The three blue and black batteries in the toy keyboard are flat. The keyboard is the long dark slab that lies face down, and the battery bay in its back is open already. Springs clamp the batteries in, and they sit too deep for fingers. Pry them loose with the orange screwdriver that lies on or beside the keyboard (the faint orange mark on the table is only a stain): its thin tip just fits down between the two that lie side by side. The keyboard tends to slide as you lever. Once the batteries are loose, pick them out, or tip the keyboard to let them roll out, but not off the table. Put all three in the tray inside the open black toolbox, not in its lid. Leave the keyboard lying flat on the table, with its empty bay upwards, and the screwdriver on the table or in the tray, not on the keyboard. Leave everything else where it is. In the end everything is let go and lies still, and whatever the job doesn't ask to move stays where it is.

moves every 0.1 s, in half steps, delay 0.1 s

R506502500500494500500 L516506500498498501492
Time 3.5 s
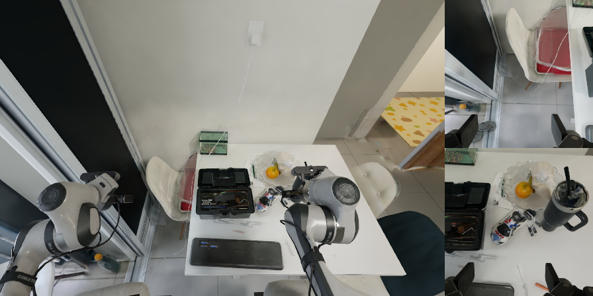C547 R576692362501587550600498502089e567647209 L393696354500588547600496507089e422645206

R513504501500490500500 L531510500496496501492
R523506502498480501500 L560520498494492500484
R532508502498474501500 L582526496491488498491
R534510503498470501500 L592530496491486496493
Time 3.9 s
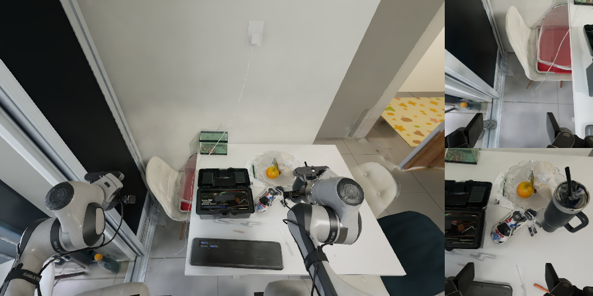C547 R578693361498587550600499506089e568647209 L397698354498589545600498509075e422645206

R536510505496468501500 L597532492491486496492
R539508508496466499500 L597532492491484496492
R542506509496466499500 L599532492491484496493
R536502509493472498500 L576524492493486496500
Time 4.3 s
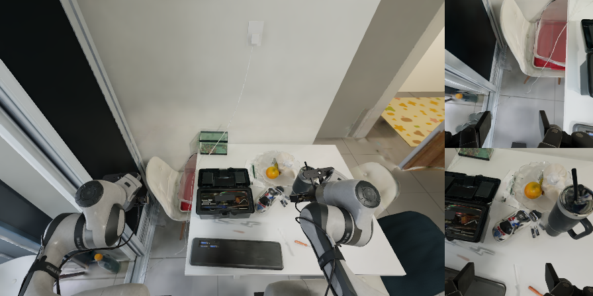C547 R583695361489586550598500521089e573647210 L410702354495591541599499515063e423644207

R538504508493472498500 L577526493491486496492
R539504508493470496500 L583526492490486494492
R546506508495468495500 L595530493488486495493
R539504508495474497500 L579520495491488496500
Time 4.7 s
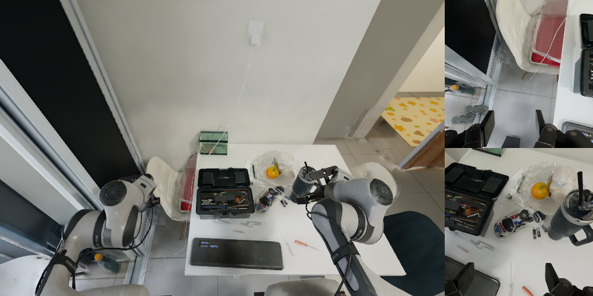C547 R587696361483587547594500534089e579646212 L421707353493592538598499521055e423643208

R541506507495472497500 L582518496489488497495
R543506507495470497500 L588518497489486497495
R549508505495466497500 L598522496488484495500
R541506507495474497500 L582516496490488494500
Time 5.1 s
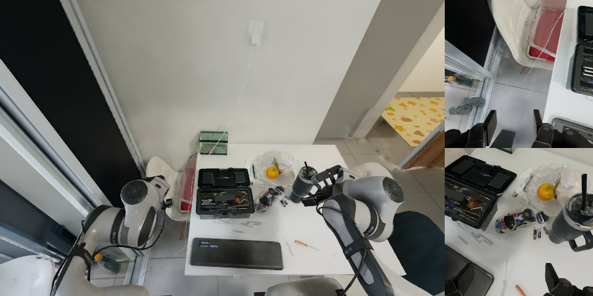C547 R592697362476586544589501546089e584645214 L432711352491594534597500526049e424641211

R543506507495472497500 L586518495488488495500
R545506506496470495500 L590520496488486495500
R550508507496466495500 L602522495488484493500
R543506507496474495500 L586518495490486494500
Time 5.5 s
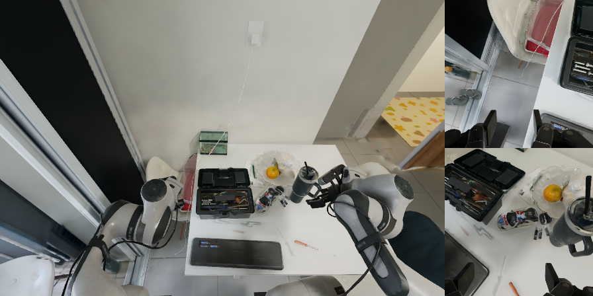C547 R597698362471586541582501557089e589644217 L443714352490595530595500531049e426637215

R543506507497472497500 L586518495490486492500e522474544
R547508506497470497500 L590520496488484493500
R552510507497466497500 L598522496488482493500
R545508506495474497500 L577516500490484494500
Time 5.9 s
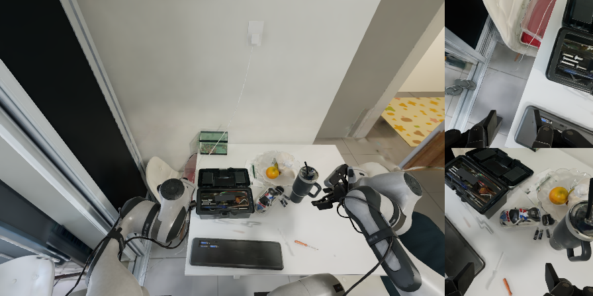C547 R601700362465586537573500568089e594643220 L455718351490596526593500536049e427633220

R545508506495474495500 L579516501490484494500
R549508505496470495500 L583518502488482493500
R554510506496466495500 L594522501488480493500
R547506506496474495500 L577516502490484494500
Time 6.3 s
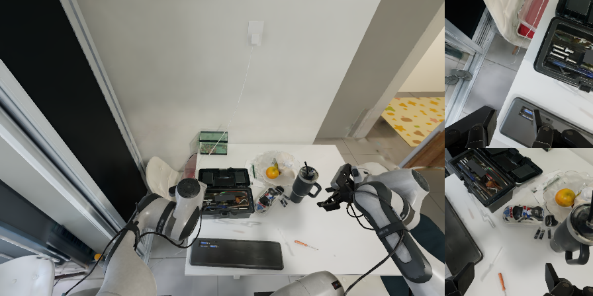C547 R606701362461586533564500577089e599643224 L466722350490597522591499542049e430630227

R547506506497472497500 L581518501490484494500
R549508505496470495500 L587518501490482492500
R555510504496466495500 L598522500488482493500
R547508504496474495500 L580516503490486494500
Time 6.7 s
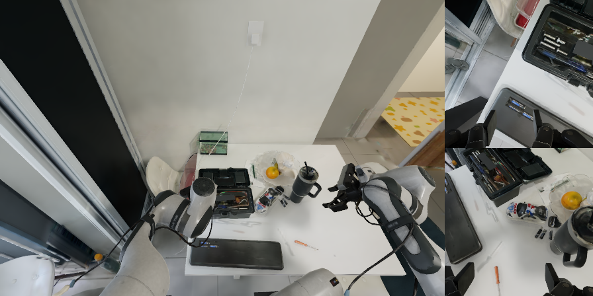C547 R611702363457586528553499585089e604643229 L477726350491598517588500548049e433627234

R547506506495472497500 L584516504490484492500
R549508503497470497500 L586518505490482492500
R555508504496466495500 L599520504490482492500
R549506503496474495500 L580514505492486494500
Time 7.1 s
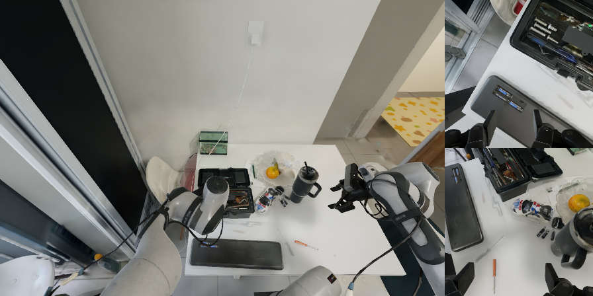C547 R616704363453586522542499591089e609643234 L488730349492599512584500554049e436625242

R549506503496472495500 L583514506492486494500
R551506503496470495500 L586516510494484493500
R556508501496466495500 L596520511494482493500
R549506503497474497500 L580512513496486493500
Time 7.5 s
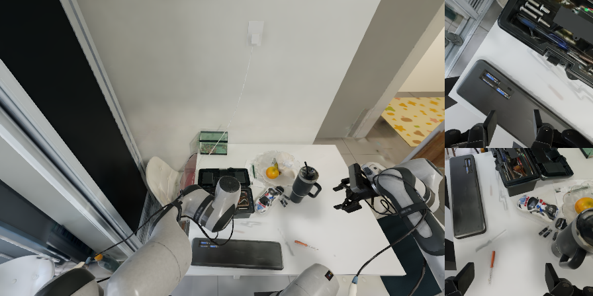C547 R621705363451586516529499596089e614643239 L499734348493599508580501560049e439623252

R547504504497474497500 L582512513495486491500
R546504502496472495500 L589512513495486491500
R549506499496470495500 L599516512495484491500
R544504500496476495500 L580506511496486493500
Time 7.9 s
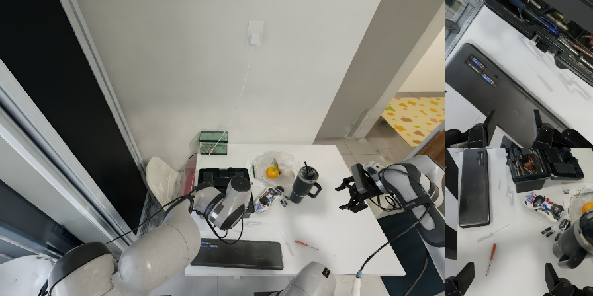C547 R626707363449585510517499599089e618645244 L511738347496600504576501565049e441623262

R537500500496482495500 L580506513498486492500
R533498499496484495500 L588512509496484493500
R531498498496484495500 L596520509496482495500
R526498497497488497500 L574522513500486500500
